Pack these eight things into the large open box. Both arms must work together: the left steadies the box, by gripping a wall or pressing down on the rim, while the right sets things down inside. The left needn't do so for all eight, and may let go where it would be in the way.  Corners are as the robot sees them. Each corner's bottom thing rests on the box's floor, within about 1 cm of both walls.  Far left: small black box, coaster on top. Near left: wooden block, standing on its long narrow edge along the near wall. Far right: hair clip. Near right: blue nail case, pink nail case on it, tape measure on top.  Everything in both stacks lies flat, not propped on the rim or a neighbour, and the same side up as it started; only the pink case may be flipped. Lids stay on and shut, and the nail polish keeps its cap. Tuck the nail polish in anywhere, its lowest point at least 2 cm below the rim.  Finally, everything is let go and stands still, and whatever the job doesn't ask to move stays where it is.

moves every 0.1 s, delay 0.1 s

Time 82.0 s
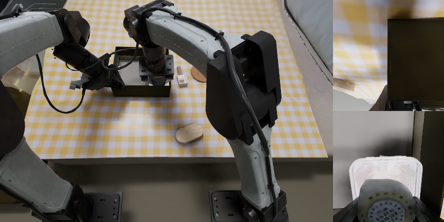C566 R492626329503600508600496504050 L465620319553585497497506600002

R497498500
R497498500
R497498500
R498498500
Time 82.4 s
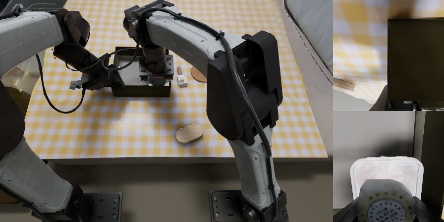C566 R492626329503600509600497504050 L465620319553585497497506600002

R499498500
R500498500
hold
hold
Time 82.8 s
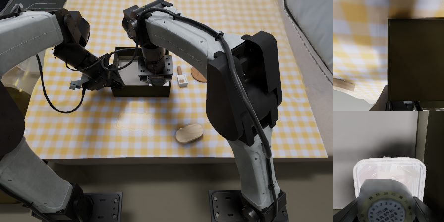C566 R491626329502600509600497504050 L465620319553585497497506600002

hold
hold
R500498501
R500498501
R500498501
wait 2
R500498501
hold
R500498500500500501514
R501498501500500500507
R501498501
R501498501
